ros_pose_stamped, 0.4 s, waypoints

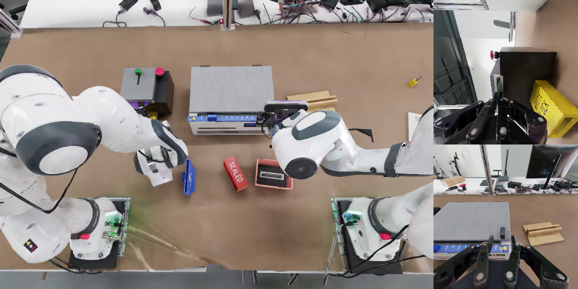R 359 -154 212, 76 -1 -65, -2 -100 0, 44. L 442 372 116, 94 33 1, 1 1 -100, 4. Camera -14 35 938, 32 2 -95, 0 -100 -2
right_pose: {position: {x: 0.3585, y: -0.1535, z: 0.2115}, orientation: {x: 0.908, y: -0.009, z: 0.418, w: 0.003}}
right_gripper: {position: 0.0442}
left_pose: {position: {x: 0.4421, y: 0.3717, z: 0.1156}, orientation: {x: -0.574, y: 0.408, z: -0.410, w: 0.580}}
left_gripper: {position: 0.0039}

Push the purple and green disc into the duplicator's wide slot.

right_pose: {position: {x: 0.3584, y: -0.1536, z: 0.2115}, orientation: {x: 0.908, y: -0.009, z: 0.418, w: 0.003}}
right_gripper: {position: 0.0448}
left_pose: {position: {x: 0.4416, y: 0.3716, z: 0.1144}, orientation: {x: -0.573, y: 0.409, z: -0.410, w: 0.580}}
left_gripper: {position: 0.0224}
